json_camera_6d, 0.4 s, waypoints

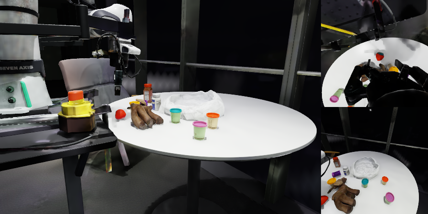R -187 -58 909, -11 97 24, -21 -25 94, 84. Camera 296, 0 -97 -26
{"arm": {"position": [-0.187, -0.058, 0.909], "rotation": [-0.972, -0.055, -0.230, -0.209, -0.255, 0.944], "gripper": 0.084}}

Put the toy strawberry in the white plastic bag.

{"arm": {"position": [-0.178, 0.029, 0.936], "rotation": [-0.987, -0.090, -0.134, -0.107, -0.255, 0.961], "gripper": 0.084}}
